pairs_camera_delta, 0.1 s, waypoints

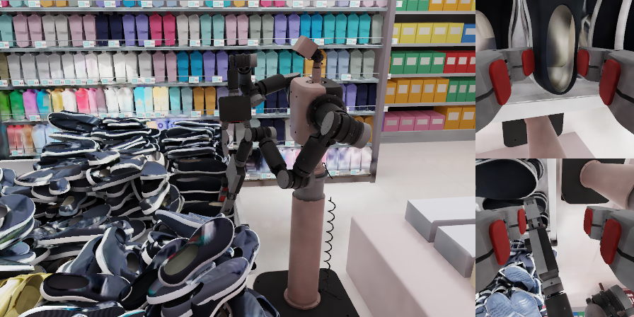R 0 -22 1920, 6 99 9, 100 -7 5, 92. L -69 223 1918, -28 77 57, -10 -62 78, 60. Camera 1015, 0 -94 -34

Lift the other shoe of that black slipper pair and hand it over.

R: position x=-2 y=+0 z=+4 rotation rx=+0.7 ry=+0.5 rz=+0.1 grip=-1 | L: position x=+0 y=+2 z=-6 rotation rx=-0.3 ry=-0.1 rz=+0.0 grip=-49
